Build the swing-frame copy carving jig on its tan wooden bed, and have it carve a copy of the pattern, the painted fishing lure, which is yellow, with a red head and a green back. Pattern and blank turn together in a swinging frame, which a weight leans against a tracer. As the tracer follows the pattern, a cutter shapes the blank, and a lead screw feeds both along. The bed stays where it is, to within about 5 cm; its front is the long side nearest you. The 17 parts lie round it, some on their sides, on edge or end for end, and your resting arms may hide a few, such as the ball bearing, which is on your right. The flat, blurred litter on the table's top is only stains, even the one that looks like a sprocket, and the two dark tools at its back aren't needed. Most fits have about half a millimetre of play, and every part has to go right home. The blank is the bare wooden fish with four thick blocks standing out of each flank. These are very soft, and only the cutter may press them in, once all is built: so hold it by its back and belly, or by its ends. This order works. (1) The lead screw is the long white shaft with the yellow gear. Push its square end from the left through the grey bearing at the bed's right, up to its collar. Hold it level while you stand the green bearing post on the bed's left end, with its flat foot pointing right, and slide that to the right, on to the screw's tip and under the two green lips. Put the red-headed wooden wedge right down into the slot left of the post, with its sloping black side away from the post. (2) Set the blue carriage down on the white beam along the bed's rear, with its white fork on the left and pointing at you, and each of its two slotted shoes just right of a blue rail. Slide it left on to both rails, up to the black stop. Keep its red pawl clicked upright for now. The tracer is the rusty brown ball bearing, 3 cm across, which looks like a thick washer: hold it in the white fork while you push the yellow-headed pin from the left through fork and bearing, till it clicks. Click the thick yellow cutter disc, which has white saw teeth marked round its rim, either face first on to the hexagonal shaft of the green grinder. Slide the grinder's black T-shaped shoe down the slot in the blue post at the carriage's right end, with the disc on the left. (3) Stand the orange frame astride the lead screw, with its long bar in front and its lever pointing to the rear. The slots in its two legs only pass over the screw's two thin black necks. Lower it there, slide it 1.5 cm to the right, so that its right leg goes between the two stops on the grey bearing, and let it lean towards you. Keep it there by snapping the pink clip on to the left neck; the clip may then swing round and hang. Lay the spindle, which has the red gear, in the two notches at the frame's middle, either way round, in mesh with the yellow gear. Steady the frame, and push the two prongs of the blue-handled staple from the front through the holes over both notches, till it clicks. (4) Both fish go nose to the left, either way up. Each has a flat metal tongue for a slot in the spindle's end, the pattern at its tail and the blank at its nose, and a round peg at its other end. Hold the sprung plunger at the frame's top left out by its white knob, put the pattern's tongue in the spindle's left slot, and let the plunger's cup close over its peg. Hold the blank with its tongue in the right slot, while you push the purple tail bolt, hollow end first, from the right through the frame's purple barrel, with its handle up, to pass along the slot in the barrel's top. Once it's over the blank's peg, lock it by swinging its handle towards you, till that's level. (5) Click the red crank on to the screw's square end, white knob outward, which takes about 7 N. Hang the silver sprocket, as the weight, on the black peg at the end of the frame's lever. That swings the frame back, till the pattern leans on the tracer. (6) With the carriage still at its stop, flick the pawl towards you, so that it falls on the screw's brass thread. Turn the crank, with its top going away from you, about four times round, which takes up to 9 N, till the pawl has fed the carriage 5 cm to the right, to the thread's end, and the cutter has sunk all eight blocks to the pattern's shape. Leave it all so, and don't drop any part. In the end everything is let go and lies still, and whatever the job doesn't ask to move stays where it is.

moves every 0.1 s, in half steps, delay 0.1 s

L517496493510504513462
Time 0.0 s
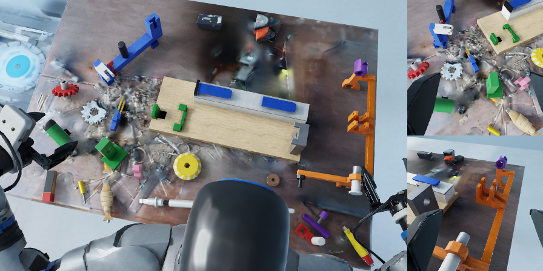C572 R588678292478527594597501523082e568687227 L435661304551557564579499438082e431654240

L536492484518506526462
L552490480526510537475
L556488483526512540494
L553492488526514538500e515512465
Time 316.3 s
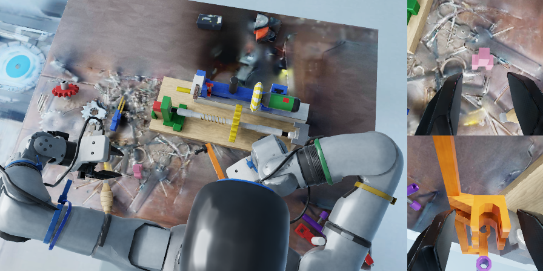C572 R539693293528596507461505592057e562633284 L457696295572570499500498400041e435637265

hold
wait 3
R498494498
R496488499499500504500
R498486500495500517500
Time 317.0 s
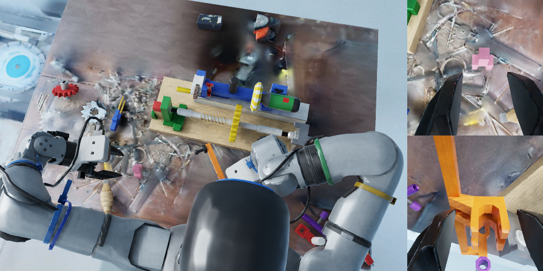C572 R539693293527596507460505592057e563632284 L457696295572570499500498400041e435637265

R500486500490500530500
R500490500488500538500
R496492501486496541500
R494492503488496542500
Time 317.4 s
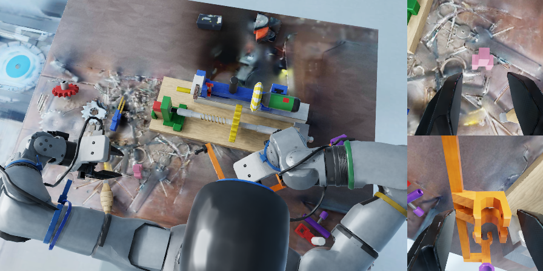C572 R540691293511599500462504593057e572632278 L457696295572570499500498400041e435637265

R495492505488496542500
R493492505488496542500
R495492505488496540500
R494492503486496541500
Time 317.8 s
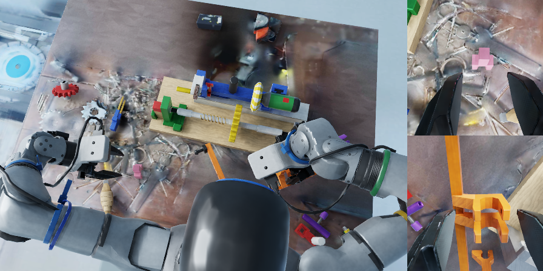C572 R541690294486599492462502592057e581635270 L457696295572570499500498400041e435637265

R494492503486496543500
R494492503486498543500
R497492505486498543500
R497490505486498543500
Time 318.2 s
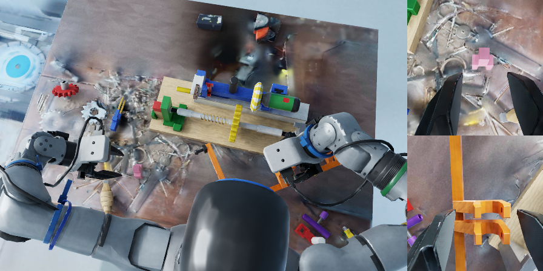C572 R541690294464592483461502592058e585639265 L457696295572570499500498400041e435637265

R497490505486500543500
R497490505492500528500
R497490505498500514500
R494492503501498506500
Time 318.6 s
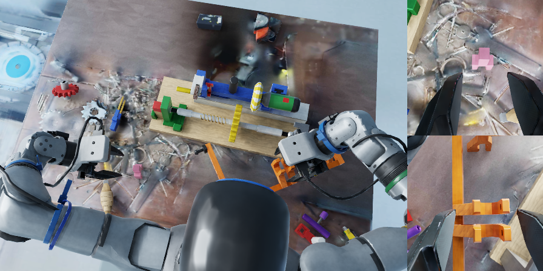C572 R541690294447581476461502592058e586643264 L457696295572570499500498400041e435637265

R496494501
R496494501
R496496501
R496496501
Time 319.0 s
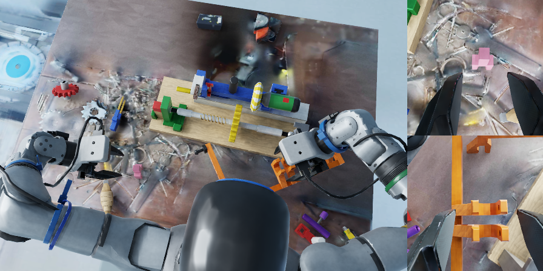C572 R541690294446581476461501592058e586643264 L457696295572570499500498400041e435637265

R496496501
R496496499
R496496499
R496496499
R498496500
R494502499
R489506496
R489506496500498502500
R489510496
R489512496500496502500
R491512495
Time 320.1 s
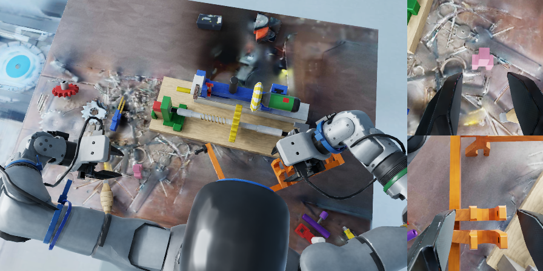C572 R540691294445580476460500592058e586644265 L457696295572570499500498400041e435637265

R495508495500498500460
R497504496500498500460
R499502496500498500473
R500502498500500500487
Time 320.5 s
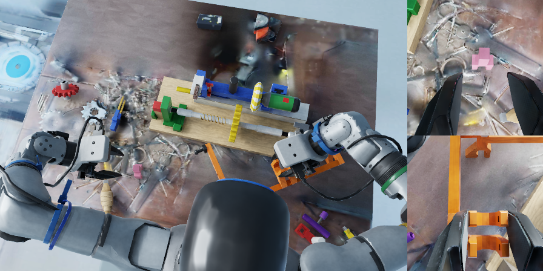C572 R539692294445580476459500591032e586644265 L457696295572570499500498400041e435637265

R499502496500500500487
R500502498498500500487
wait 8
R497474496
R493446495496502501490
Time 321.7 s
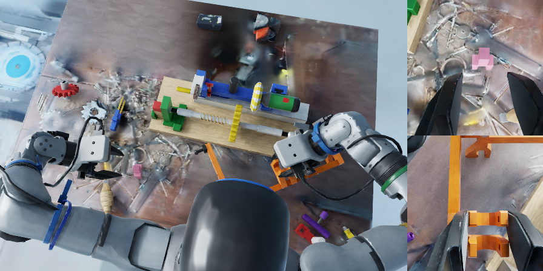C572 R539692294445580475459500591032e586644265 L457696295572570499500498400041e435637265

R467428485489512508490
R440424477482520517490
R424434479481524521490
R420442492481524521490
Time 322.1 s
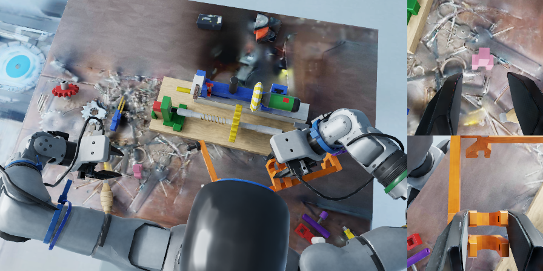C572 R533682291439575473466507594032e585640265 L457696295572570499500498400041e435637265

R436456502486520516490
R435462514488520516490
R433464526492522515490
R432464531494520515490
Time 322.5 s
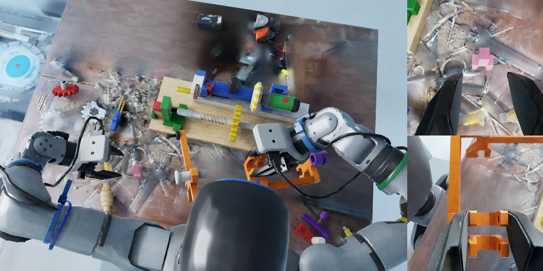C572 R521677291430566474478514596032e583639269 L457696295572570499500498400041e435637265

R438470546498526510490
R443476553499526508490e469512537
R450480554503524506490e471512535
R464478544505518505490
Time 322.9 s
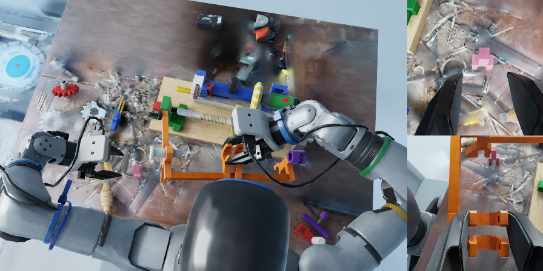C572 R510674297424562481490518598032e578641275 L457696295572570499500498400041e435637265

R478482540508520499490
R481482537512518496490
R483484535513516494490
R486484530511514494490
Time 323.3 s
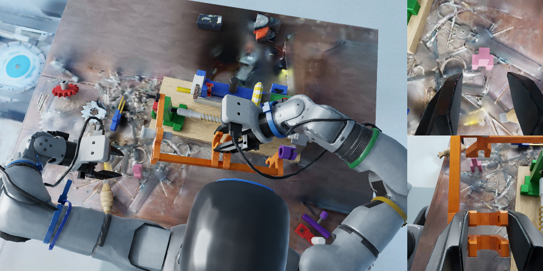C572 R506674303424564491501516599032e574641279 L457696295572570499500498400041e435637265

R488484524510510497490
R491482524513512490490
R494480525517516481490
R497480521516514483490
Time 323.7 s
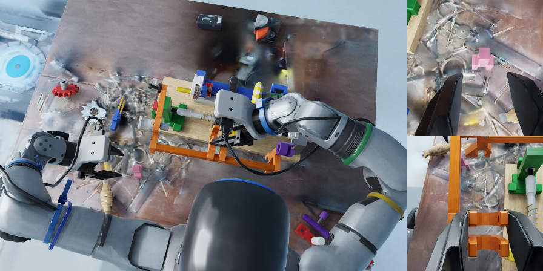C572 R505674306428570499510511599032e572639280 L457696295572570499500498400041e435637265

R500482514515512478490
R500478512516512473490
R500478510513508480490
R501484508507506491490
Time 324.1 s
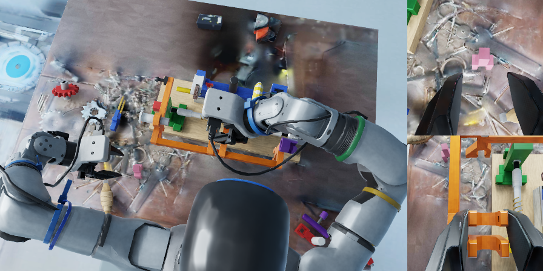C572 R505673307440580508516502599032e568634282 L457696295572570499500498400041e435637265

R502488510504504501490
R497486509507502503490
R495484509507502503490
R495484509507500503490
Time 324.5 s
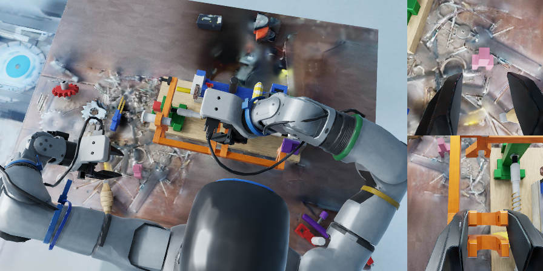C572 R505673308443581509519502598032e566633282 L457696295572570499500498400041e435637265

R495484507505500503490
R495484509507500503490
R497484509507500503490
R497484509507500503490
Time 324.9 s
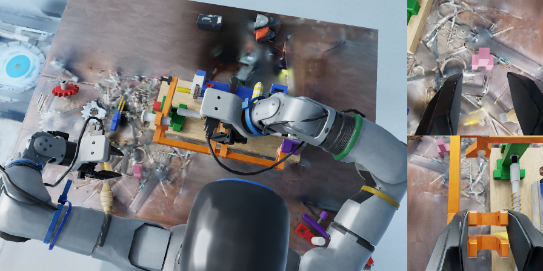C572 R505673308443581509519502598032e566633282 L457696295572570499500498400041e435637265

R497484509507500503490
R497484509507500503490
R497484509507500503490
R497484509507500503490
R498484510509500503490
R498484510509502503490
R500488516509502503490
R505492521507500503490
R510494525507500503490
R512494528509502503490
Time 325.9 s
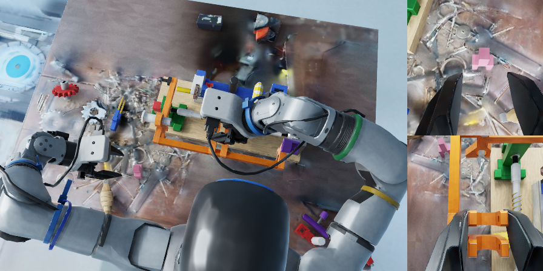C572 R506673308442581508518503598032e567633282 L457696295572570499500498400041e435637265

R510492525509502503490
R508492523507500505490
R508492525507500505490
R510492525509502503490
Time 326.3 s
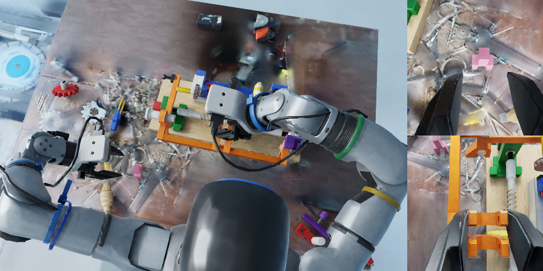C572 R507675310442581508518503598032e567634282 L457696295572570499500498400041e435637265

R507490521509502503490
R504488516509502503490
R500486512507502503490
R500486512506502501490
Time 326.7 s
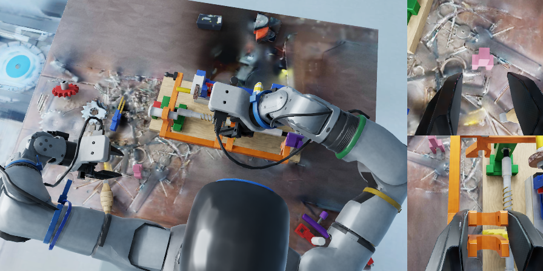C572 R508675312441580509518502598032e568635282 L457696295572570499500498400041e435637265

R500486510506500501490
R500486510506500501490
R498486510509500503490
R498484510509500503490
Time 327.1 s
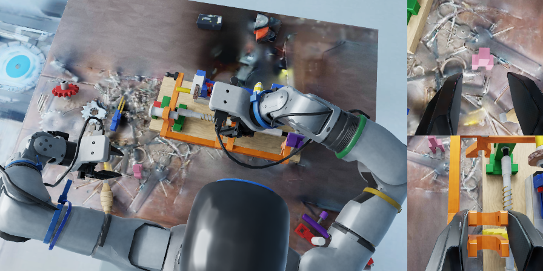C572 R509675312441581509519503598032e568635282 L457696295572570499500498400041e435637265

R498484510509500503490
R498478516510500502490
R498470525515500504490
R498472525515500504490
R497474521512500502490
R498480514510500502490
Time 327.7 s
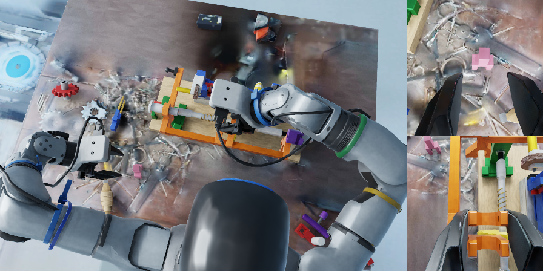C572 R508674313441580511519500598032e568635282 L457696295572570499500498400041e435637265

R500480512510500502490
R498482510509500503490
R499484508508500501490
R498484510508500501490
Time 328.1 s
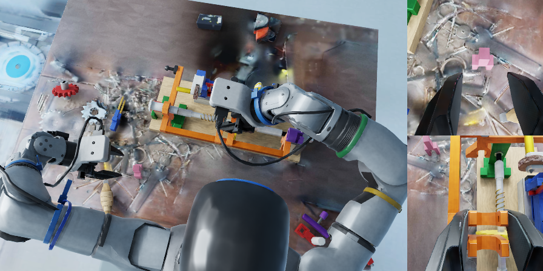C572 R509674314441580511519500598032e568634282 L457696295572570499500498400041e435637265

R497484509507500503490
R498484514507500503490
R501484520509500503490
R502484528508502501490
R502484526508500501490
R502484528508500501490
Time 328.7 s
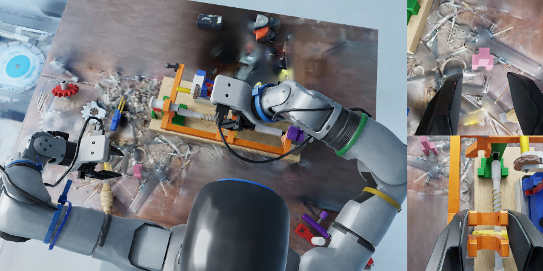C572 R509674315441580512519500598032e568635282 L457696295572570499500498400041e435637265

R502482528509500503490
R500482528509500503490
R500482526509500503490
R502482526508500501490
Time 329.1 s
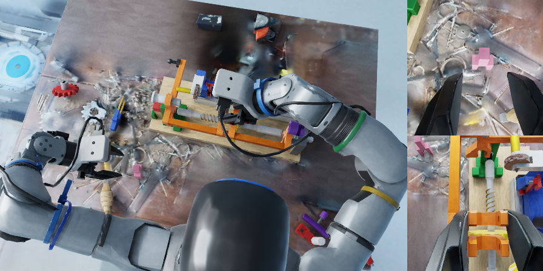C572 R510674318441580512519500598032e567635283 L457696295572570499500498400041e435637265

R502482526508500501490
R502482526508500501490
R502482526508498501490
R501482520510498500490
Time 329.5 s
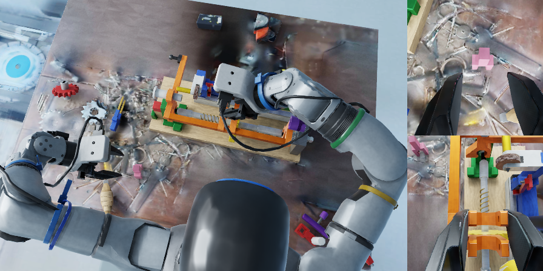C572 R510674321441580511519500598032e566635283 L457696295572570499500498400041e435637265

R500482516510500500490
R498482510508500501490
R497482509508500501490
R497482509508500501490
R499482508508500501490
